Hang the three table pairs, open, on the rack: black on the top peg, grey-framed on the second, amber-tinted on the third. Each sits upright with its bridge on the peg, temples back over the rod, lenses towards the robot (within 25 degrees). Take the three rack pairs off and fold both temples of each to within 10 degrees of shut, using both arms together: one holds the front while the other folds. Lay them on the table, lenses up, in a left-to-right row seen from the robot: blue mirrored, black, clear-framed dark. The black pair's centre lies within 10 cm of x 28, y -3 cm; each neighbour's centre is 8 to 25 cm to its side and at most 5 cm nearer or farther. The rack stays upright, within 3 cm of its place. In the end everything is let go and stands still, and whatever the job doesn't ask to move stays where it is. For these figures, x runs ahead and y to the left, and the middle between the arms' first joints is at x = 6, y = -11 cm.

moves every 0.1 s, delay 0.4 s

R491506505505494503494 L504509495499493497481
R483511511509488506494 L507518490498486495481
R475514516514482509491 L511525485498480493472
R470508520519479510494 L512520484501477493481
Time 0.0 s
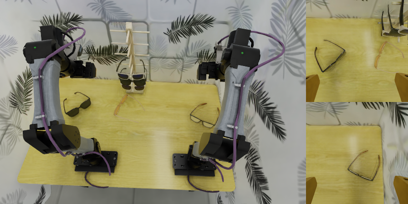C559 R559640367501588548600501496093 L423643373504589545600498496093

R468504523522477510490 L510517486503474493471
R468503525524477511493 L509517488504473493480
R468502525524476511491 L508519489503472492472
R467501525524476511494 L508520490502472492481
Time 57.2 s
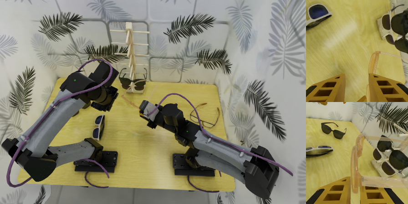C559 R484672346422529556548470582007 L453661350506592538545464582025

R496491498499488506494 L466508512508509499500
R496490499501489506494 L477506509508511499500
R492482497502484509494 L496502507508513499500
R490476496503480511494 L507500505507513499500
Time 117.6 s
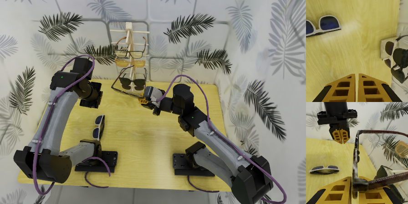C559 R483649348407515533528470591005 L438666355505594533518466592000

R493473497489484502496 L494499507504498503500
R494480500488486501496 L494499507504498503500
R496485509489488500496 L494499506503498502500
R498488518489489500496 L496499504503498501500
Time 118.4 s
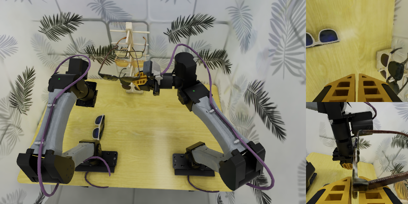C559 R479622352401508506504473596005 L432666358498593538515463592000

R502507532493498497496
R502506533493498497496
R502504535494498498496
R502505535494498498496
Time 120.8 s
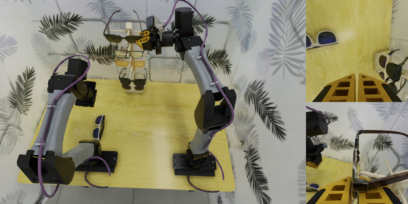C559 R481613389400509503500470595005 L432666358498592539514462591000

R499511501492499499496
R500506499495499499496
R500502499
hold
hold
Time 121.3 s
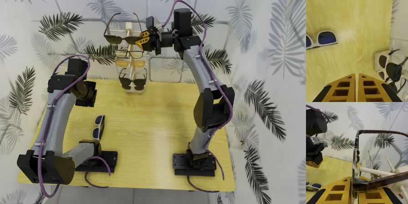C559 R481616390400510502500476597005 L432666358498592539514462591000

hold
hold
hold
R503497502501501500496
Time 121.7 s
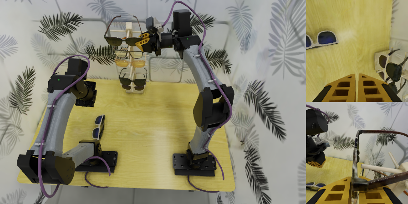C559 R481617390401511501499480598005 L432666358498592539514462591000

R505495503
R506496509499502500496
R506498514497501501496
R504501517495501501496
R503503517493500500496
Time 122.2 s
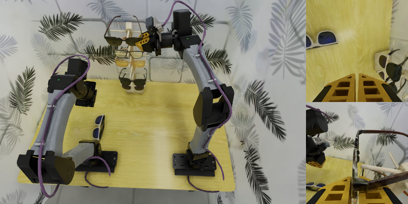C559 R481617390401511501499480598005 L432666358498592539514462591000

R502502511493500500496
R502503505488500501496
R501506500483500501496
R500508499479500502496
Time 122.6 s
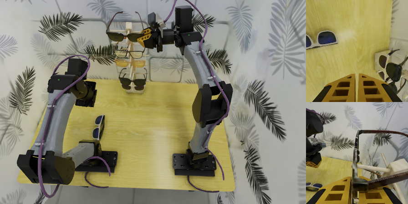C559 R482616395401510502500480598005 L432666358498592539514462591000

R499512499476500502496
R499513500477500502496
R499515500478501502496
R499513499478501502496
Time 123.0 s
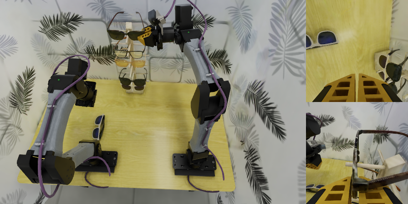C559 R482616397400510501500489599005 L432666358498592539514462591000

R499511498480500502496
R499504497488500502496
R499500497494500501496
R499500497
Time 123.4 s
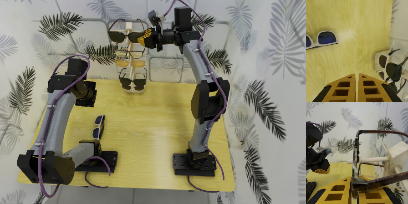C559 R482620397400509499501515599005 L432666358498592539514462591000

R499499497
R499500497
R499499497
R499500497
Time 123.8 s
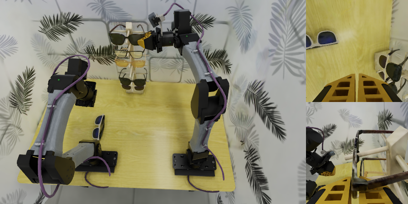C559 R482621397400509499501525597005 L432666358498592539514462591000

R499499497
R500497497
R500496497
R500496497
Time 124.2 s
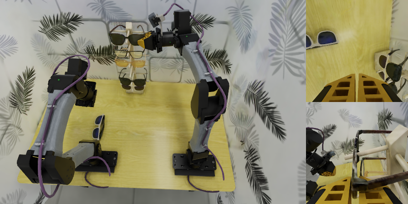C559 R482622397400509499501526596005 L432666358498592539514462591000

R500496497
R501496498
R501498499
hold
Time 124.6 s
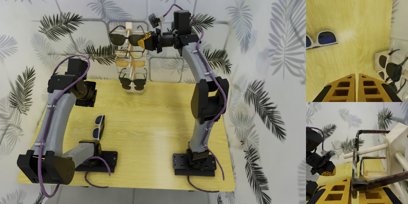C559 R482622397400508498501527596005 L432666358498592539514462591000

hold
hold
hold
R500501501500500500514
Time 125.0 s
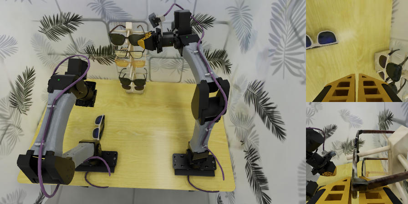C559 R482621396400508499501526597005 L432666358498592539514462591000

R500501501500500500508
R500501501500500500505
hold
hold
hold
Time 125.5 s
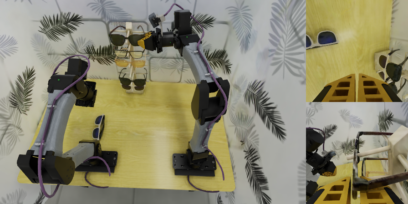C559 R482621396400508499501526597011 L432666358498592539514462591000

hold
R499501501500500500509
R499501501500500500509
R500501501500500500506
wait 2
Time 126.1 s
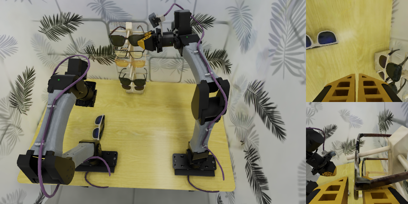C559 R482621396400508499501525597015 L432666358498592539514462591000

hold
R511501500499503500500
R522501500499507500500
R531500500500510500500
R535494500502512500500
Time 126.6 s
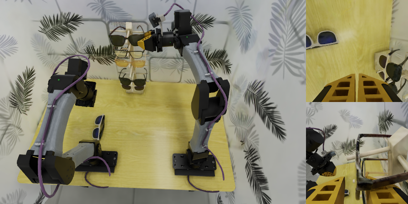C559 R482621396400508499501525597021 L432666358498592539514462591000

R526502499504509500500
R516515499504506500500
R507531500503503500500
R503539502504502500500
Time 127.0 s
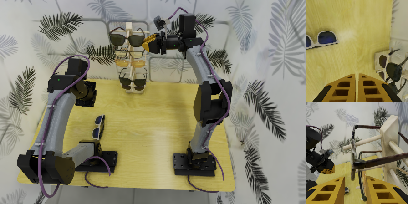C559 R490624397400508506508528596021 L432666358498592539514462591000

R503523503505502500500
R502520503507501500500
R502522503508501500500
R502520502505501500500
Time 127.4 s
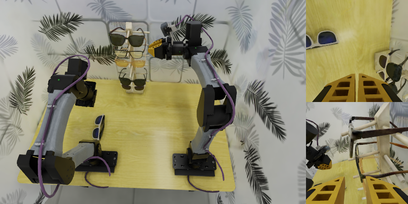C559 R493631395401508509510527596021 L432666358498592539514462591000

R501526502505501500500
R501530504506500500500
R501527504504500500500
R500532505504500500500
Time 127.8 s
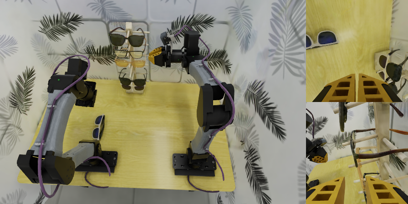C559 R493642395401508509510525596021 L432666358498592539514462591000

R500538505505500500500
R499548503504499500505
R499552503504499500505
R499535504504499500500
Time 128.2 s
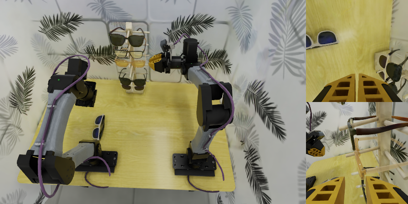C559 R493648394401507509510522597021 L432666358498592539514462591000

R499532503506499500500
R499534502507498500500
R499531501505499500500
R499535501503498500500
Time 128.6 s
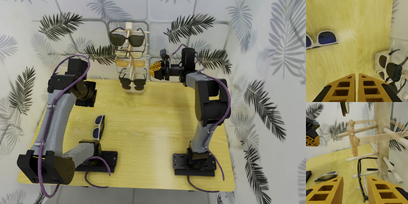C559 R493662394401507509510522597026 L432666358498592539514462591000

R499531501504498500500
R499531501505498500500
R499526499503499500500
R499522499
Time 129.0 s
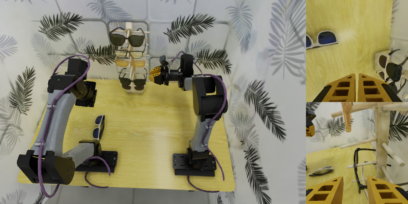C559 R493671394401507509510518598026 L432666358498592539514462591000

R499519500503499500500
R499521500
R499522499
R499521499
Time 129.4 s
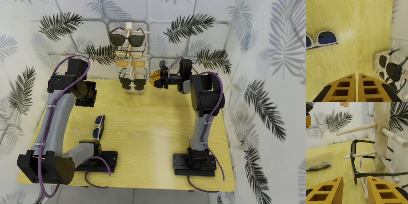C559 R493678394401506509510516598026 L432666358498592539514462591000

R499519499
R499519499500498500500
R499519498
R499517498
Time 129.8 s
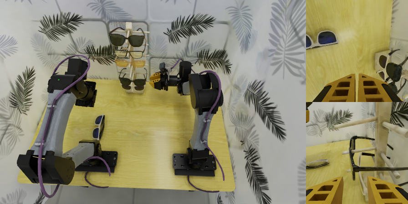C559 R493682394401506509510514599026 L432666358498592539514462591000

R499513498
R499511498
R499511498
R499511498
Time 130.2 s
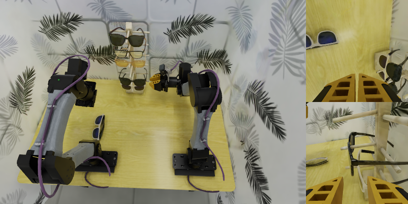C559 R493684394401506508509513599026 L432666358498592539514462591000

R499511498
R499510498
R499506499
R499502499
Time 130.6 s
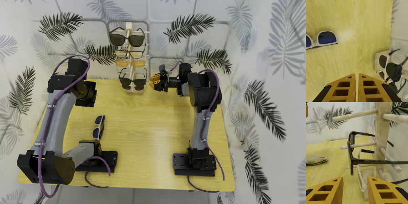C559 R493685394401506508509512599026 L432666358498592539514462591000

hold
hold
hold
R493501498500498499500
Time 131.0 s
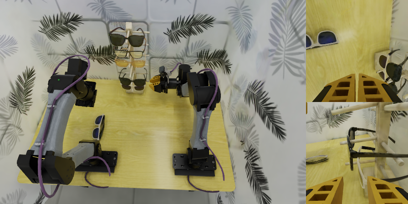C559 R493687394400506507508514599026 L432666358498592539514462591000

R487501497500496499500
R482502496499495499500
R480501498499494499500
R487500502499496499500
R489499504499497499500
R490498504498498500500
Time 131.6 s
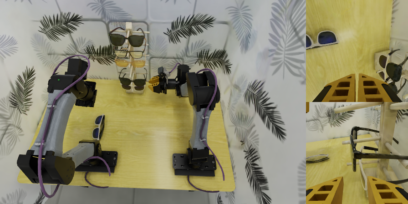C559 R491687392400506505506512599026 L432666358498592539514462591000

R489499504498497500500
R491498504
R492495506
R492495507499498500500
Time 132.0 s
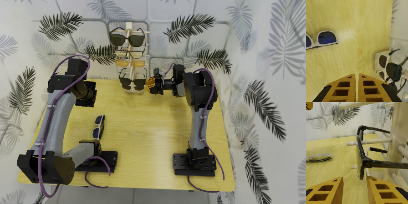C559 R486688391400507500501511599026 L432666358498592539514462591000

R490495507
R489496507498498500500
R492497506497499500500
R496497506
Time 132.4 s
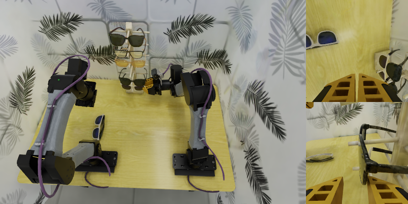C559 R483689390400507497498511599026 L432666358498592539514462591000

R498496507
R499495507
R499495507
R499495507
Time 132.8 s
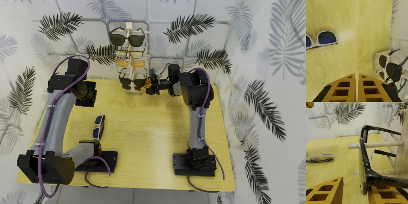C559 R481689390400507495496511599026 L432666358498592539514462591000

R499496506
R499498503
hold
hold
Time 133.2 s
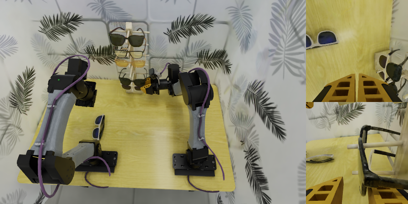C559 R481689391400507495496511599026 L432666358498592539514462591000

hold
hold
R500501501500500499475
R500501501500500499475
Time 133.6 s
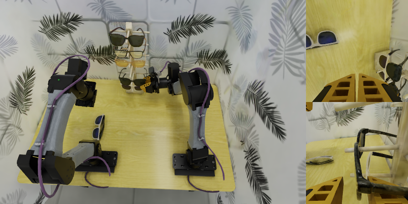C559 R481688392400506495496512599026 L432666358498592539514462591000

R500501500500500500491
hold
hold
hold
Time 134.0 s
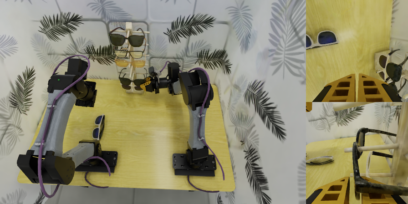C559 R481688392400507495496514599007 L432666358498592539514462591000

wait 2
R500495500505500500497
R500489500509500499497
R500483500512500499497
R500477501514500499497
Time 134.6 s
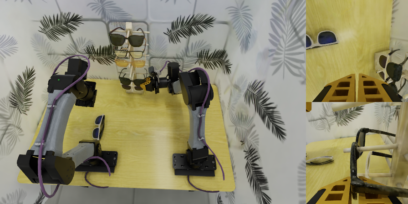C559 R481688392400507495496513599004 L432666358498592539514462591000

R500477501511501499497
R500478502509501500497
R500480503507501500497
R500482502506501500497
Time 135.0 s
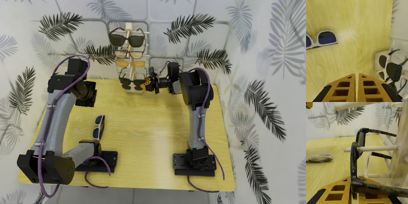C559 R481688392400507495495507600004 L432666358498592539514462591000

R500482502506500500497
R500482502506500500497
R500483502505500500497
R500488503504500500497
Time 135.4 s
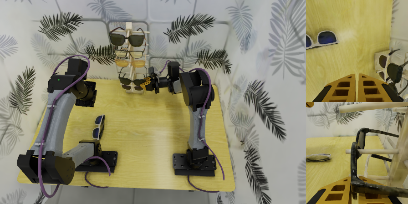C559 R481687392400508495496504600004 L432666358498592539514462591000

R500494502
hold
hold
hold
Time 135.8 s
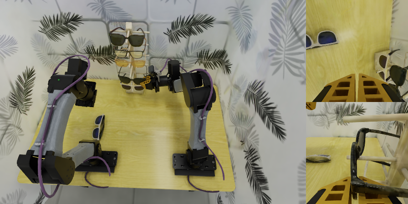C559 R481682392400508496495499600004 L432666358498592539514462591000

hold
hold
hold
R497500497504501501497
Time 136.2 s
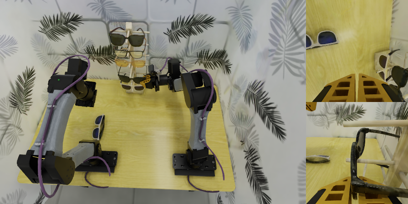C559 R481682392400508496495499600004 L432666358498592539514462591000

R495501493508501501497
R494502487511500500497
R495505480511500499497
R497504477513500499497
R499504476515501499497
R499504476515501499497 L505502505498503499500
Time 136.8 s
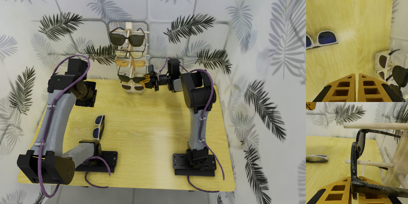C559 R480682392400508496496495600004 L432666358498592539514462591000

R498503477514501499497 L509504510496506498500
R498500476510501500497 L513505514495509496500
R498499474507501500497 L516503517495512495500
R498500468502501501497 L517500519497513495500
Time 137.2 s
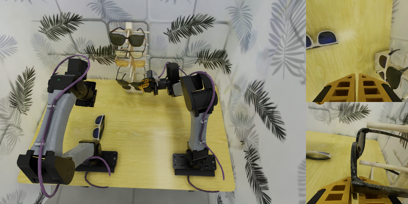C559 R479683385401510497496485599004 L432666358498592539514462591000

R498500463499501501497 L517498519498514495500
R499501457496500501497 L516497518499513495500
R500501455494500501497 L516498518499512495500
R501500458493500501497 L514498516499511496500
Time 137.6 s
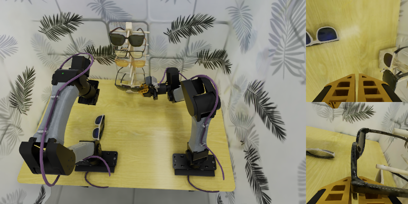C559 R478683377401511498496477597004 L435670361504595530519470594000

R500499458493501501497 L514498516500511496500
R500497457494503501497 L515498516499511496500
R500497460495504501497 L514498515499511496500
R504492468498510497497 L515499516499512495500
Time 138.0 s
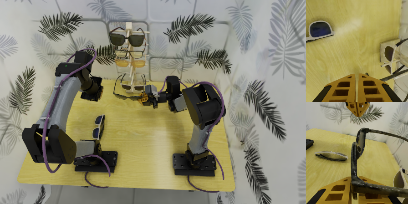C559 R478683362401511496494482598004 L438671365511596525525473593000

R508489475502516493497 L517500516498513495500
R512489478503521490497 L520501515497513495500
R514500479500523486497 L523501514497513495500
R516514484496525483497 L530500506498512495500
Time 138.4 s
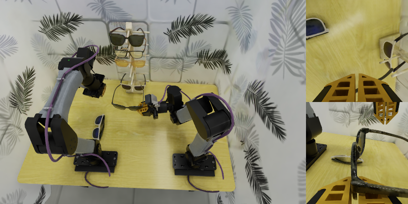C559 R478680349401511497495485599004 L441672369515596521531475592000

R517524488493525482497 L533498500499510496500
R516531495491523483497 L529497498499507497500
R513536503490517485497 L525496498500504497500
R511533509491513489497 L521496499
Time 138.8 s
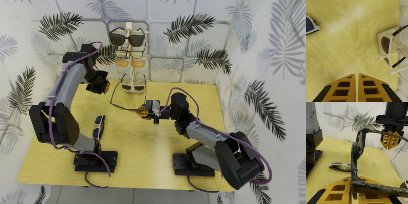C559 R480667340401510512509471595004 L445673373520596517537476590000

R508527510493509492497 L519497498
R504517507496505496497 L517497498
R502512505498503497497 L515497499
R502510504498502498497 L515497499
